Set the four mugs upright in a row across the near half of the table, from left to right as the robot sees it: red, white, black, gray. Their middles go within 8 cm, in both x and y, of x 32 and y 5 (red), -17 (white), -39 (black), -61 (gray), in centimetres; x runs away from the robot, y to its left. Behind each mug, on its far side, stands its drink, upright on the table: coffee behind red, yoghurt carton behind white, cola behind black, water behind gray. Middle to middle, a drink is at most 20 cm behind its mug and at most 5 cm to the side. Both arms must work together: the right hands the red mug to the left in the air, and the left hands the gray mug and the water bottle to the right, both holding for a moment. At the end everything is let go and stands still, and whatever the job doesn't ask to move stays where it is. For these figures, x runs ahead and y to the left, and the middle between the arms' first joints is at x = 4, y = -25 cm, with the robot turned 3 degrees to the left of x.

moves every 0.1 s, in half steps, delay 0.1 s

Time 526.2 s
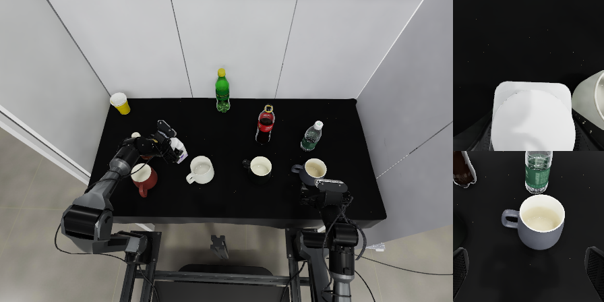C562 R573698322507562578600499492098 L448713369536583543575502434052

L545488576501482498490
L550486573503484499490
L560484568505486497490
L569484560505488497490
L573484555505488497490
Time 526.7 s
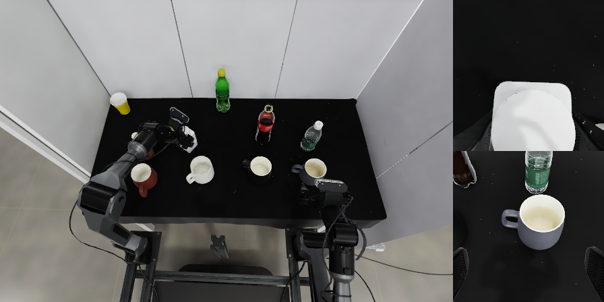C562 R573698322507562578600499492098 L459714383530584545582500443052

L570500550505488497490
L562516543505488497490
L553524536504488499490
L536514531506490500490
L519510519504494499490
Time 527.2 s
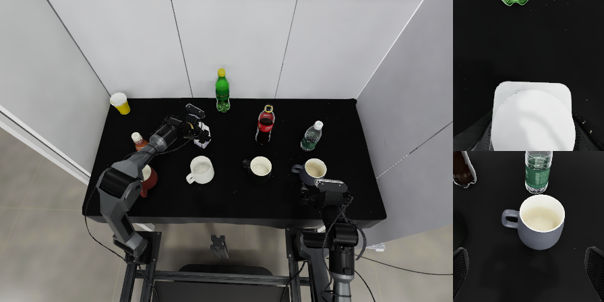C562 R573698322507562578600499492098 L471721389527585546586500450052

L505508512
L502510507502500501490
L501512504
L499514502
L499510502502500501490
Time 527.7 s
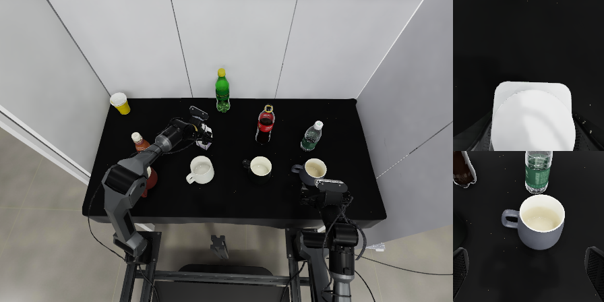C562 R573698322507562578600499492098 L472725390525586545587500450052

L499508504502500501490
L499508504
L499508504502500501490
L499506504
L499504504
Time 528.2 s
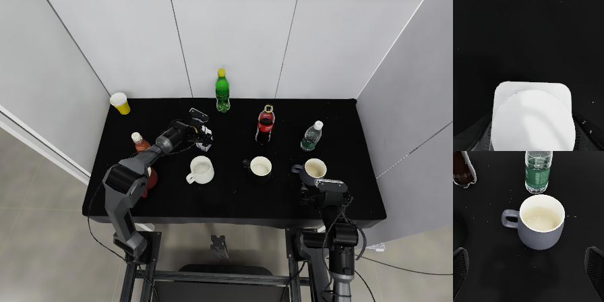C562 R573698322507562578600499492098 L472727389525586545587500450052

L499504504
L499504504
L499504502
L499504504
L499504502
L499504502
L499504502
L499504502
L499504502
L499504502
L499504502
L499504502
L498504499
L498504499
L498504499499500502529
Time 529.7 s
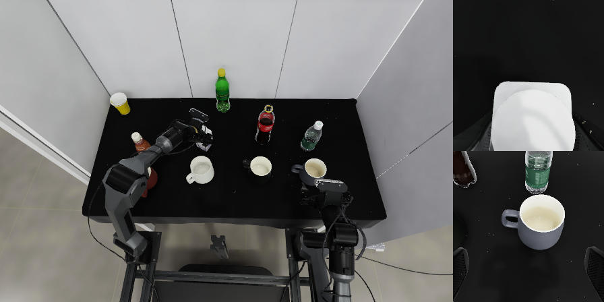C562 R573698322507563578600499492098 L472727390526585545587500451052

L498504499499500502529
L498504499499500502524
L499506496497500501505
L497506495
L498508493
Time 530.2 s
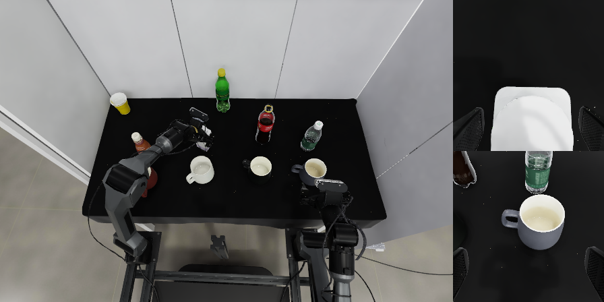C562 R573698322507562578600499492098 L472726390526585547587501451079

L498508493
L498508493
L498508493
L492492485
L487476477
L468446456
L450418440497498501500
L427414428500492500500
L411422425500488500500
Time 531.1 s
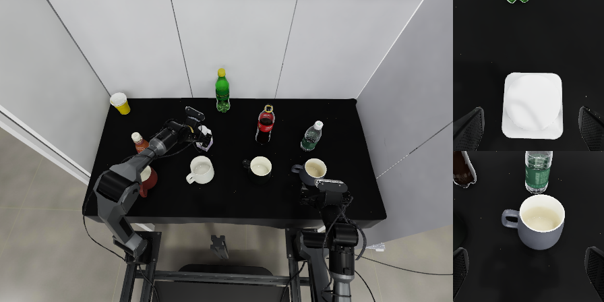C562 R573698322507563578600499492098 L467714384526583549588501452079

L407450432500484500519
L408470439500482500519
L415482445501482498510
L416488449503480497500
L417486452505480497500
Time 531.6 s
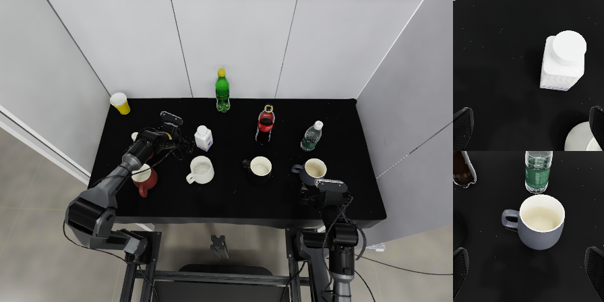C562 R573698322507563578600499492098 L451706373522581554592501461098

L421488453507480498500
L422486449508480496500
L426488444508478496500
L429488441507480498500
L437488435507480498500
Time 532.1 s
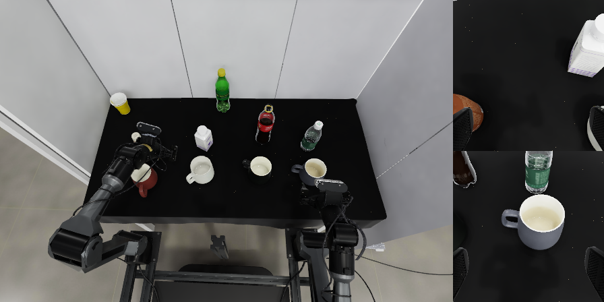C562 R573698322507563578600499492098 L434703363515576563597501476098

L439490430507482498500
L442492426507482498500
L448494422504482499500
L454496416504484499500
L457498412503484499500
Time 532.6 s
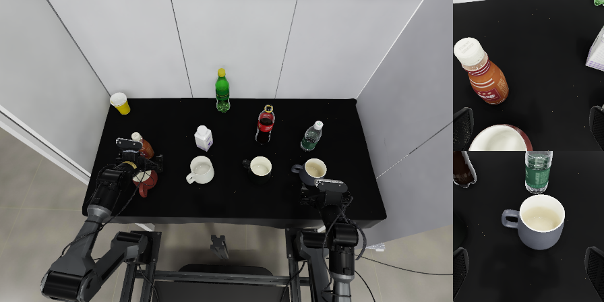C562 R573698322507563578600499492098 L423699349508570571599501488098

L458498410502484501500
L461500412502482501500
L465502419500484500500
L470506436498486499500
L477508446497488501500
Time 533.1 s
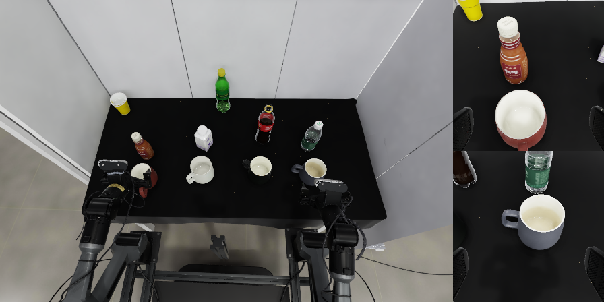C562 R573698322507563578600499492098 L415696334499564577600501500098

L486510453496490499500
L486510458496490499500
L487510462496490501500
L488510467494490500500
L488510471494492500500
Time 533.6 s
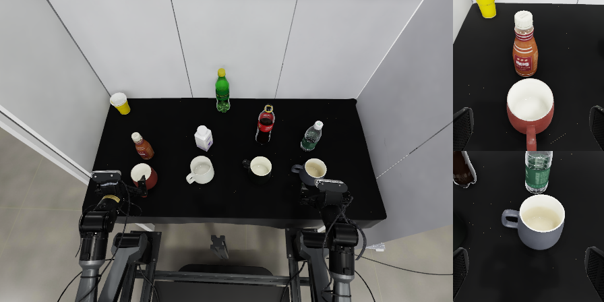C562 R573698322507563578600499492098 L413695328496562578600500505098

L492510472494492500500
L494510473496494501500
L496510473496496501500
L500510479494498500500
L503512484494500500500
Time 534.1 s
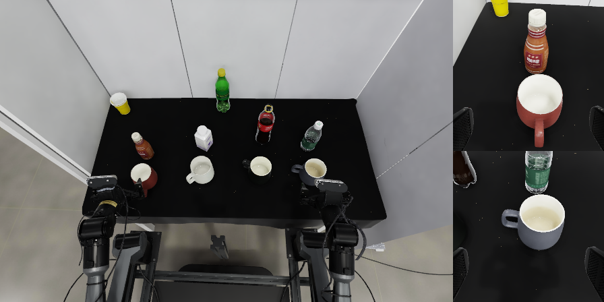C562 R573698322507563578600499492098 L411695325491561578599501511098

L504512489494500500500
L503512490494502500500
L503512490494502498500
L504512489492502498500
L501512490494500498500
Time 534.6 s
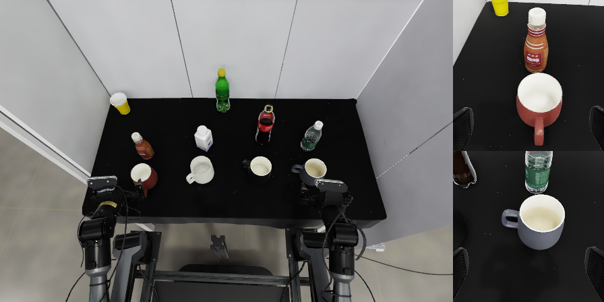C562 R573698322507563578600499492098 L411695325492562578600501510098

L499512489494500500500
L501512490494500500500
L501510490494500500500
L501510490494500500500
L503510490494500500500
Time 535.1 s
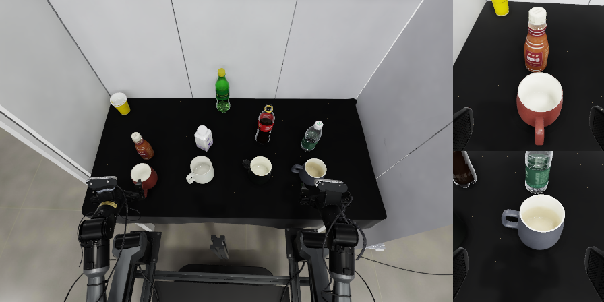C562 R573698322507563578600499492098 L411695324491562578599501510098

L503510490494500498500
L505510491494502498500
L505512491494502498500
L503510490494502498500
L501510490494500500500
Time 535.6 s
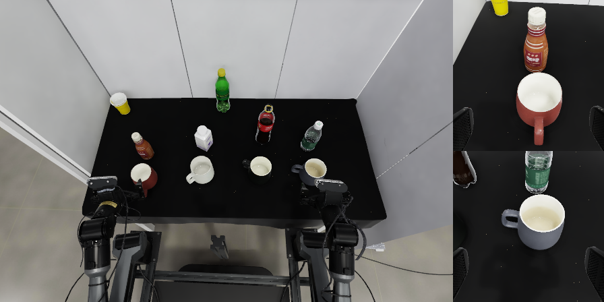C562 R573698322507563578600499492098 L411695325492562578599501510098

L501510490494500500500
L501510490494500500500
L503510490494500500500
L503510490494500498500
L503510490494502498500
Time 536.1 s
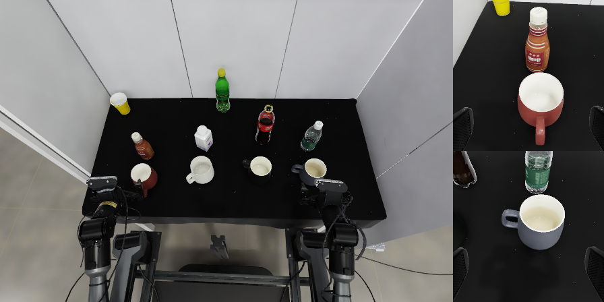C562 R573698322507563578600499492098 L410695324490562578599502511098

L505510491494502498500
L503510490494500498500
L501510490494500500500
L501510490494500500500
L503510490494500500500
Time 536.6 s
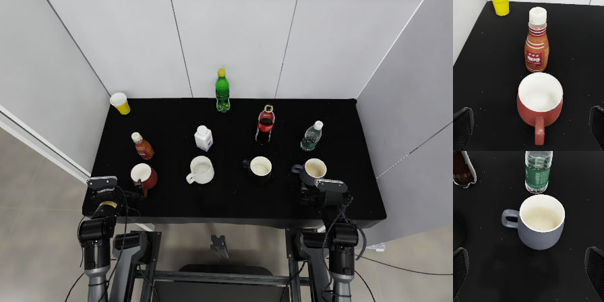C562 R573698322507563578600499492098 L411695324491562578599501511098

L503510490494502498500
L505510491494502498500
L505512491494502498500
L501510490494500500500
L501510490494500500500
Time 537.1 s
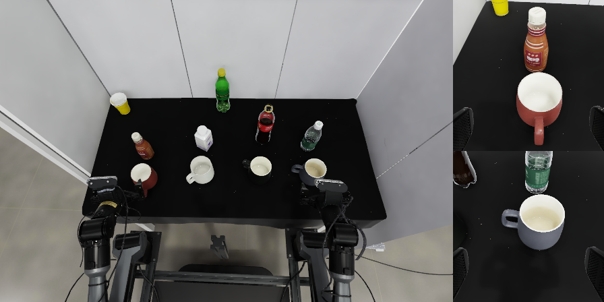C562 R573698322507563578600499492098 L411695325491562578599501510098

L501510490494500500500
L503510490494500498500
L503510490494502498500
L503510490494502498500
L503510490494500498500
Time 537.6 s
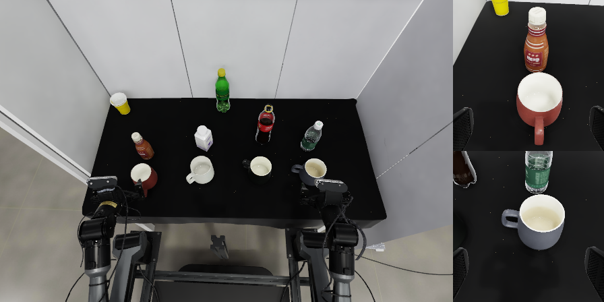C562 R573698322507563578600499492098 L411695325492562578600501510098

L499510489494498500500
L501510490494500500500
L503510490494502500500
L503510490494502500500
L503510490494502498500
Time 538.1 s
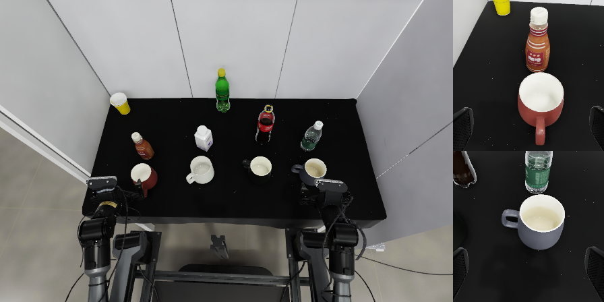C562 R573698322507563578600499492098 L411695324491562578599501511098

L503510490494502500500
L501510490494500500500
L501510490494500500500
L501510490494500500500
L503510490494500498500
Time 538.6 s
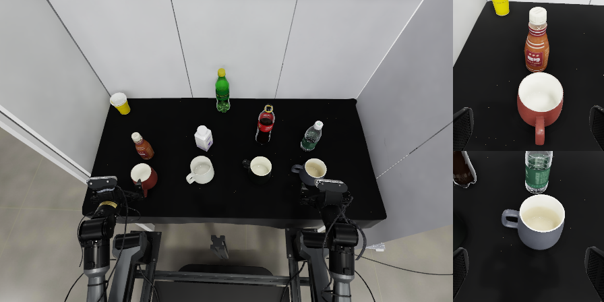C562 R573698322507563578600499492098 L411695324491562578599501510098

L503510490494500498500
L503510490494500498500
L503510490494502500500
L503510490494502500500
L503510490494502498500
L503510490494500498500
L501510490494500500500
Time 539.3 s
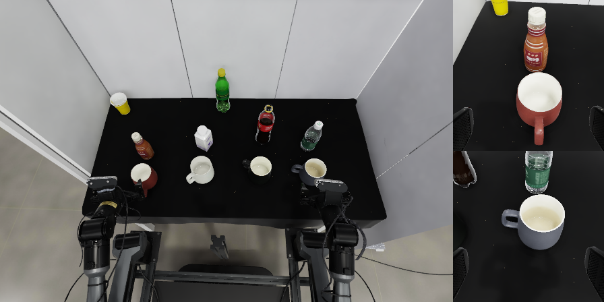C562 R573698322507563578600499492098 L411695325492562578599501510098

L501510490494500500500
L503510490494500500500
L503510490494500498500
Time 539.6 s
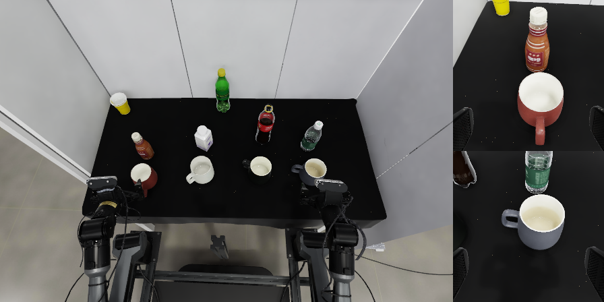C562 R573698322507563578600499492098 L411695324491562578599501511098

done
